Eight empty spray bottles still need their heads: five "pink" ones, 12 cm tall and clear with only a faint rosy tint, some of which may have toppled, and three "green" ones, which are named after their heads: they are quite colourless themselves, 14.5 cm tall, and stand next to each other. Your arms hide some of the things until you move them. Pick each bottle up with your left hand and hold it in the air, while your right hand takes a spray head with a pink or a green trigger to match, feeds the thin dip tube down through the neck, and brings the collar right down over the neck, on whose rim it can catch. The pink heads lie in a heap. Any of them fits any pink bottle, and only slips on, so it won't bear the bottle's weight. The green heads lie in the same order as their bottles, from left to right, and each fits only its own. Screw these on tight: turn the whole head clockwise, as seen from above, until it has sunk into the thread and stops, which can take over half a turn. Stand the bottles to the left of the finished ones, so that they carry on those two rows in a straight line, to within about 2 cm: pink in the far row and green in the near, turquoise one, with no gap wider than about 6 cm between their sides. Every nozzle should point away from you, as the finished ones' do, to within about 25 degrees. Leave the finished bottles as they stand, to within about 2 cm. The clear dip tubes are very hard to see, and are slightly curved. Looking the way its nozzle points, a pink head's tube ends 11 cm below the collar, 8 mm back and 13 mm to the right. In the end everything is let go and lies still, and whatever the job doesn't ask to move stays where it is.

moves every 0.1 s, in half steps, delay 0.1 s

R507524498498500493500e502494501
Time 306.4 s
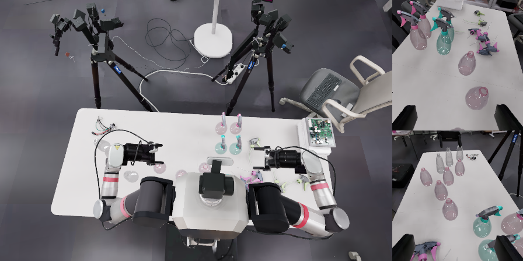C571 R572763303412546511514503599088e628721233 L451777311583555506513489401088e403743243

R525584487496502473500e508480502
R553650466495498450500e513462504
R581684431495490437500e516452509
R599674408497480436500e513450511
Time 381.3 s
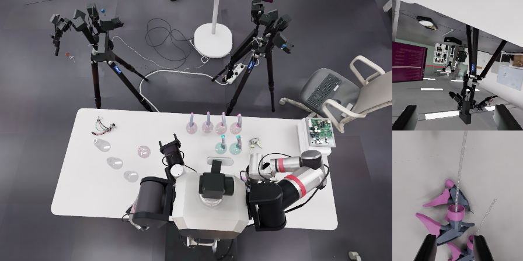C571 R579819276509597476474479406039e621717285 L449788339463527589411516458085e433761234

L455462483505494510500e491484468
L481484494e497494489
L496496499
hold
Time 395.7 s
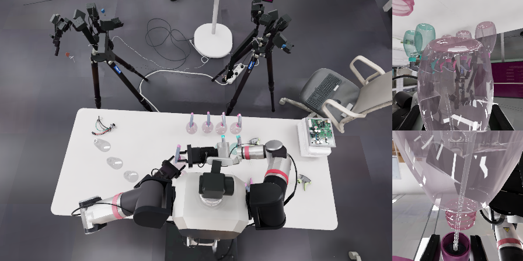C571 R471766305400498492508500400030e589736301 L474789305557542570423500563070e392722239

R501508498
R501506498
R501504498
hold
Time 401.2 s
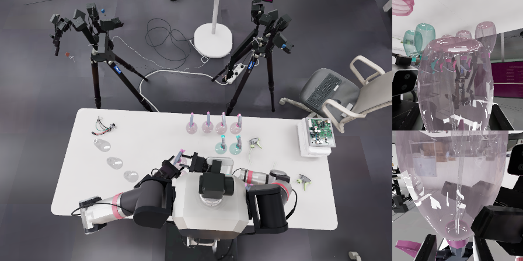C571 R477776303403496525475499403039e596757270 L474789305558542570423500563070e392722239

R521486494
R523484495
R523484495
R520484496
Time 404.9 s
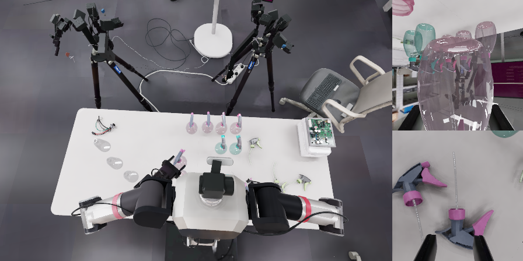C571 R581828268471586541577496564039e630718237 L474789305558542570423500563070e392723239

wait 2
L496506507e501504503
L487522527501494503490e506518506
L474540555503486505490e515540513
L466554581504478506490e522558522
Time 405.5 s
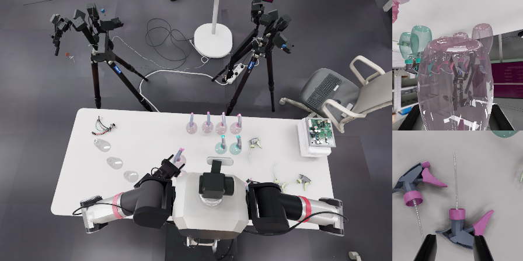C571 R581828268471586541577496564039e630718237 L472794310554543573420498560070e394727241

L461564603505472504490e531570533
L462568620506470502490e540578544
L466568632504468501490e549580556
L473562636503466499490e558578567
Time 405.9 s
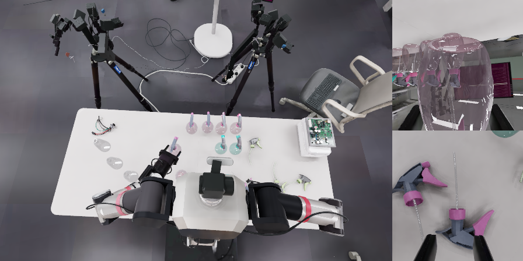C571 R581828268471586541577496564039e630718237 L463808333535542584409495541070e402741249

L485554634501468498490e564570575
L497544627499470497490e569558579
L507534616499472496490e571548579
L516526600500476494490e567536572
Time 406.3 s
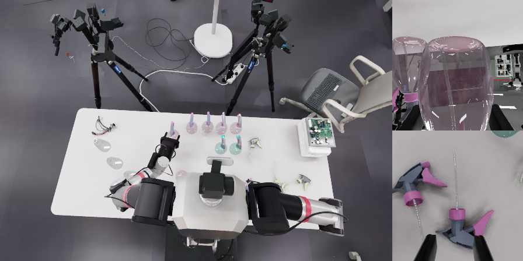C571 R581828268471586541577496564039e630718237 L461818359516542589402497520070e414753263

L519520579497482495490e558524561
L517512558497488497490e544514546
L510504535499492497490e527506528
L506502514e511502512
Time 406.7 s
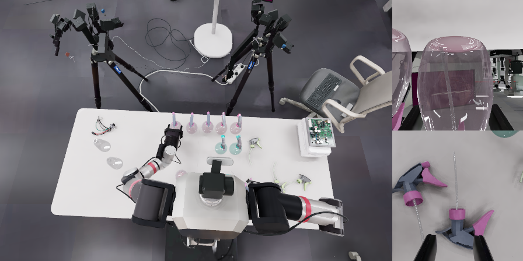C571 R581828268471586541577496564039e630718237 L464821372509542590401499510070e424757273

hold
hold
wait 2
L500510500
L500520500
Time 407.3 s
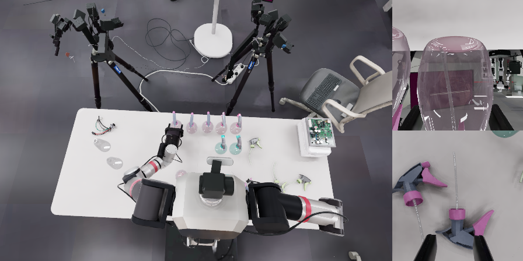C571 R581828268471586541577496564039e630718237 L464822372508543590400500509070e426758274

L501522498
L500518500
L500514500
L502510501
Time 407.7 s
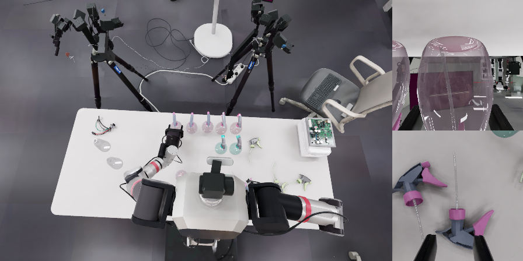C571 R581828268471586541577496564039e630718237 L464826372508543590400500509070e428759274

L502506501
hold
L500500500500502500516
L502500501500502500516
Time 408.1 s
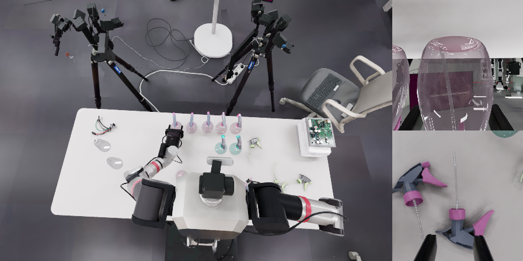C571 R581828268471586541577496564039e630718237 L464826372509543590400500509071e429759275

L500500500499500502514
hold
hold
hold
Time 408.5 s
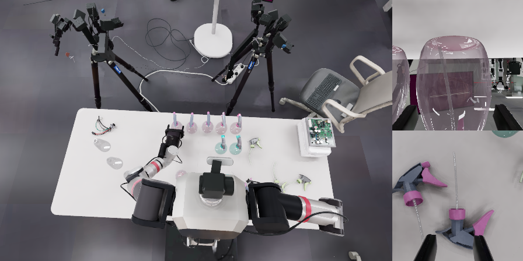C571 R581828268471586541577496564039e630718237 L464826372508543590400499509085e428759274

hold
L499494489
L498490479
L495496482
L495494482
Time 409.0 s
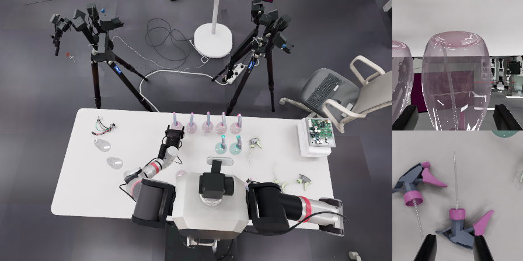C571 R581828268471586541577496564039e630718237 L464825370509543590400500510085e426759272

L495488477
L494486473
L493486475
L495484477
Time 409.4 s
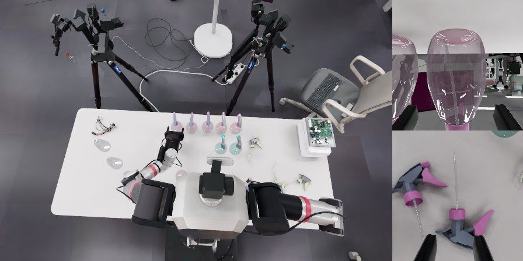C571 R581828268471586541577496564039e630718237 L464821366509542590400500510085e423758269

L495484475
L495484475
L493484475
L495492484
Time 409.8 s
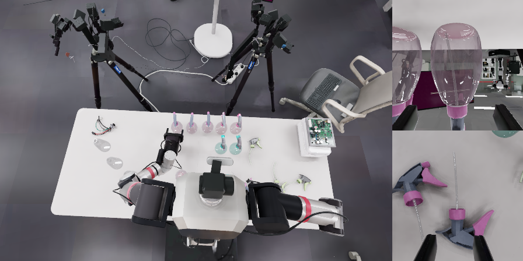C571 R581828268471586541577496564039e630718237 L463817361509542590400500510085e419756267

L496500492
L497502497
L497502497
L497504497
L497504497
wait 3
L500498494501502503500e495498496
L500492473506508508500e483490488
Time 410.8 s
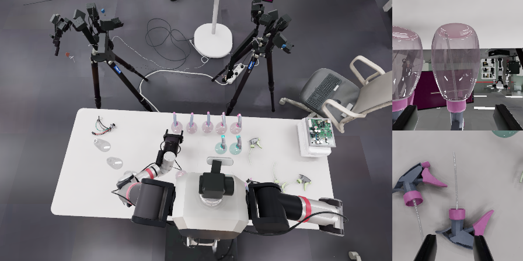C571 R581828268471586541577496564039e630718237 L463817360508543590400499510085e417755264

L506480441511516512500e466480476
L510470409512524514500e450468465
L516458383512528514500e442456458
L521448364512530510500e441448456
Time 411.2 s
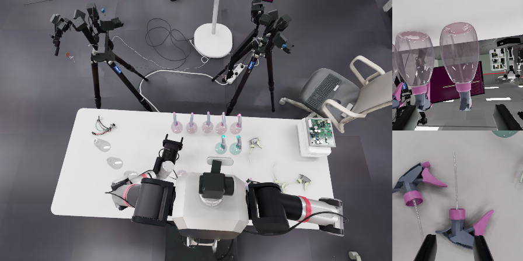C571 R581828268471586541577496564039e630718237 L465811343518536592404487524085e409749259

L526436353511530504500e443440456
L524428354509526497500e448436460
L522422366505522491500e454436466
L516424385502516488500e462442475
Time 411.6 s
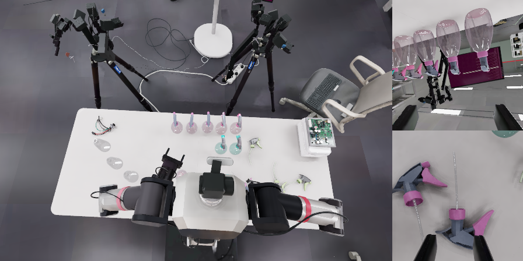C571 R581828268471586541577496564039e630718237 L470796314536528589410485541085e399738251

L510436415501510490500e474454483
L505460451500506494500e484470491
L504482482e493486496
L501494496
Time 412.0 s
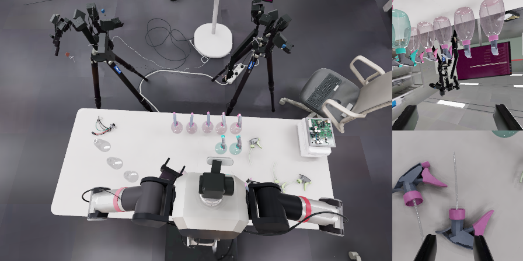C571 R581828268471586541577496564039e630718237 L471787302541526587411489545085e394731248

hold
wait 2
L501508496499498497500e504506495
L498534479495492496500e515522473
L496568455490484497500e532540445
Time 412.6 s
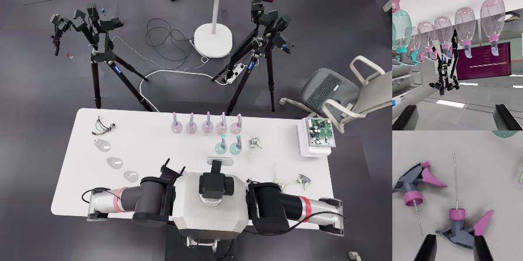C571 R581828268471586541577496564039e630718237 L471790300540527588410491543085e397733245

L495590431484478497500e550548424
L498600413482474496500e562548411
L504594403480472498500e574540408
L508582404482474498500e574528414
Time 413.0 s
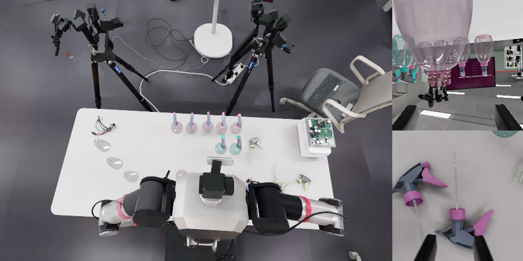C571 R581828268471586541577496564039e630718237 L470809284525537589404498528085e407741231

L510560417485480500500e564518432
L509536446489488501500e541508458
L504514480496494499500e518502483
hold
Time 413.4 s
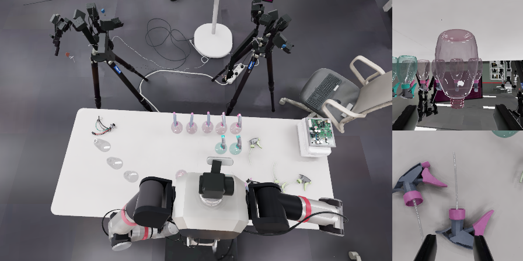C571 R581828268471586541577496564039e630718237 L472817272517544588402500518085e416744220

hold
hold
hold
R498510506 L501504509
R495522509 L503510518
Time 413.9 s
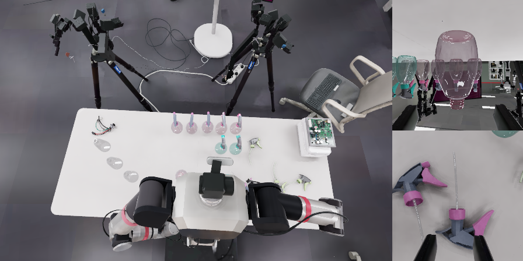C571 R581829268471586541577495564039e630719237 L472817273516544589402500518085e417744220

R492526512 L505512525
R490526512501500498500 L504512527
R494516506 L503508516
R494516506 L503508516
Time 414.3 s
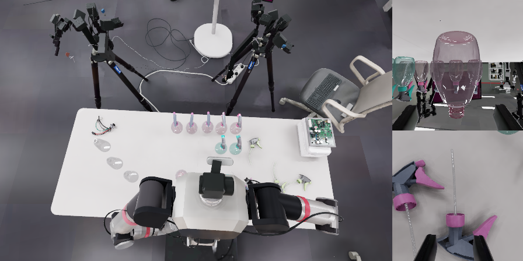C571 R579833270472587542577494563039e628724237 L472819277516543589402500518085e417746221

R495522509 L504510520
R490526512501498498500 L502512526
R490526512 L503512524
R489524513 L505512525
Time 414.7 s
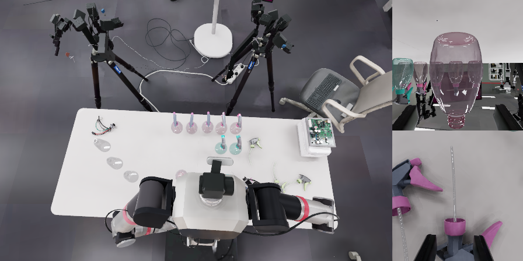C571 R578838272473587542577493564039e627728238 L473822280516544589402500518085e418748223

R492524512 L504512527
R491520508 L504512527
R494514506 L505510525
R494510504 L507510525
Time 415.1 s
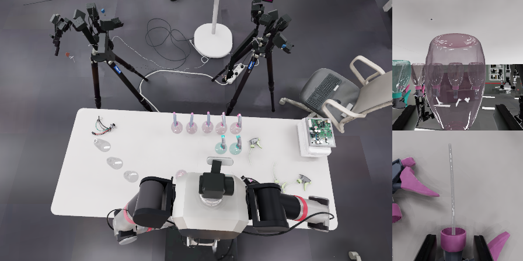C571 R577842274473587542577493564039e625732239 L474824285516544589402500518085e419750225

R495508503 L505510525
R496508501 L505510523
R495508503 L504510520
R497506503 L502506513
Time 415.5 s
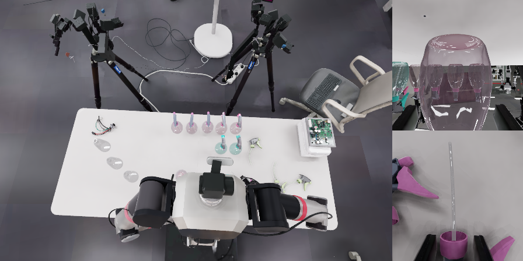C571 R577843275473587542577493564039e624733239 L475826289516544589402500518085e420751227

L502502507
R498500499500500500462 L501500504500500500460
R498500499499500502462 L501500504500500500460
R498500499499500502472 L501500503500502500460
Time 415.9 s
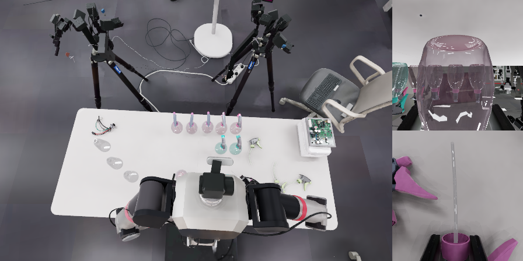C571 R576843275472587541577494564029e624733239 L474826289516544589402500518070e421752228

R500500500500500500472 L501500503500502500460
R500500500500500500472 L501500503500500500460
L500500500500500500460
R498488499 L500488500
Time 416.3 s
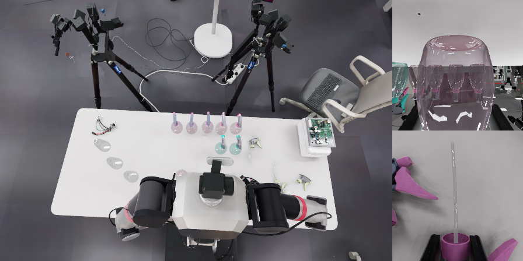C571 R576843275473587541577494564029e624733239 L475826290516544588402500518070e420752228

R498478499 L500476500
R502474501 L499472497
R502472501 L499474497
R502472501 L499474497
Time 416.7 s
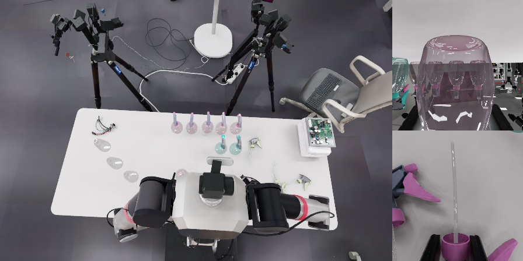C571 R576838275472587542577494564029e626730240 L475821290517543589402500518070e418750227

R500472500 L497474497
R501472498 L497474497
R501472498 L499474497
R503472499 L499472497
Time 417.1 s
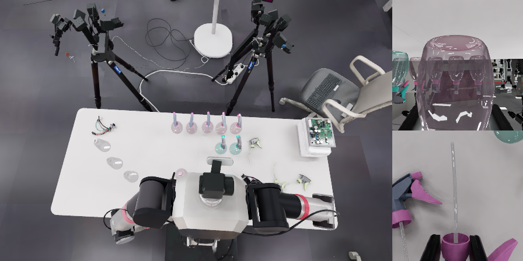C571 R576833275472587542577494564029e628725241 L475815290517543589402500518070e416747225

R503472499 L499472497
R503474499 L499474497
R501474498 L499474497
R501472498 L497474497
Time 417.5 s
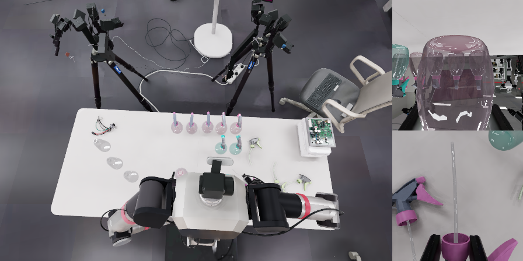C571 R576827275472587542577494564029e630721242 L475810290517543589402500518070e414744224

R501472498 L497472497
R503484499 L499484497
R503496499 L499496497
hold
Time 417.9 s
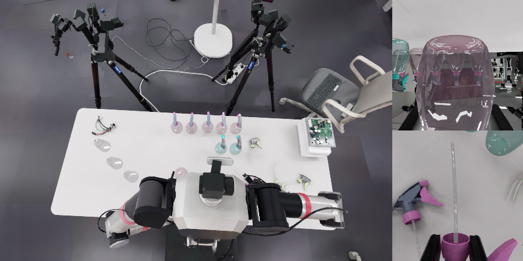C571 R576823275472587542577494564029e631718243 L475806290517543589402500518070e412742223

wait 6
R500500500500502500490e500500500
R504500506498508499490e500502500
R508502515497514501490e499504502
R510502526497520501490e499506504
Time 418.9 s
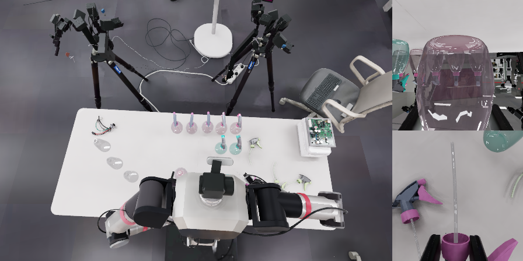C571 R577824276474587541580495560029e631718243 L475806290517544588402500518070e412742223

R515504532497528503490e499508504
R518504537496534505490e498508506
R521504538494538504490e498510506
R525504541492544504490e498510508
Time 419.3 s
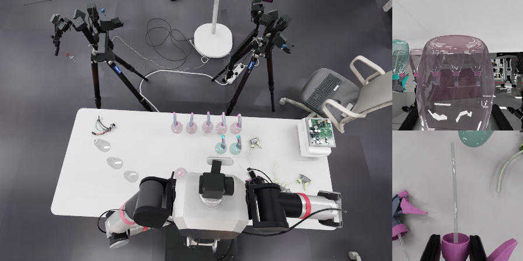C571 R581825282482589543592499539029e631719244 L475806290517544588402500518070e412742223

R523504539492548506490e498512508
R521502538491550510490e498512508
R520502536488554511490e497512510
R517500533488556511490e496512511
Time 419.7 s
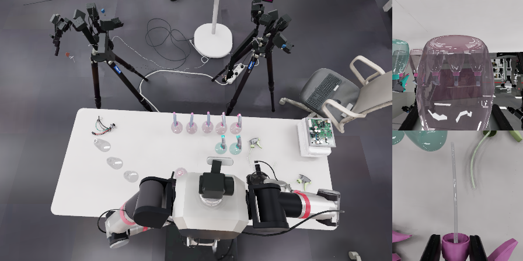C571 R587826289493592540600507502029e630721246 L475806290517544588402500518070e412742223

R512500527486556510490e494514511
R507500523484556512490e494514511
R498496518484556516490e494512511
R493494515482556517490e496510511
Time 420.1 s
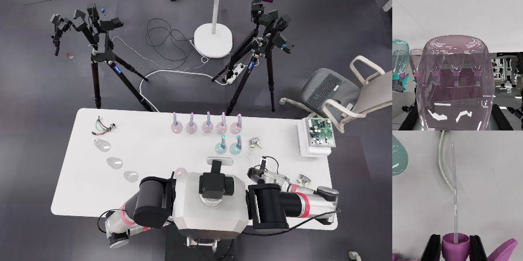C571 R589826293499596530591513460029e629724248 L475806290517544588402500518070e412742223

R487492508480554517490e494512511
R479488508480552517490e494512511
R472486502477550518490e494512511
R466482502477546520490e496510511
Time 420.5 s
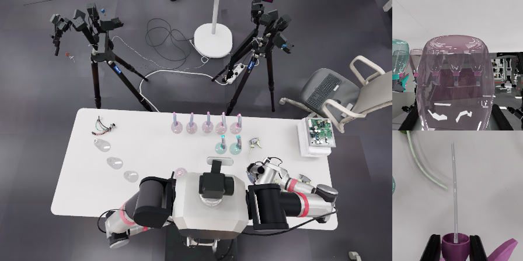C571 R585824293495599514566513426029e628726250 L475806290517544588402500518070e412742223

R463478499477544520490e496510511
R461474498477540518490e496508511
R457472497477536518490e494510511
R454470498479532519490e494510511
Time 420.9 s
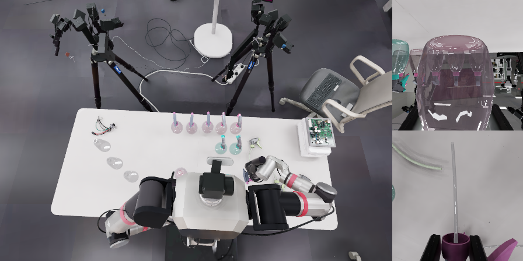C571 R577819291484599499540506408029e628727252 L475806290517544588402500518070e412742223

R456468499480528517490e495508509
R459468497481522515490e497508510
R461470498482518515490e498506508
R467472498486516512490e498504506
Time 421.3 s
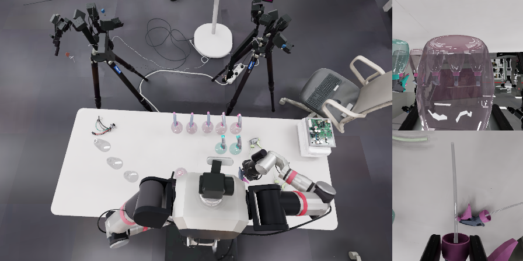C571 R568813290471595489523495403029e627729254 L475806290517544588402500518070e412742223

R477478499489514509490e499504504
R482482498491508508490e499502504
R489490501494504504490e499502502
R495496503e499502502
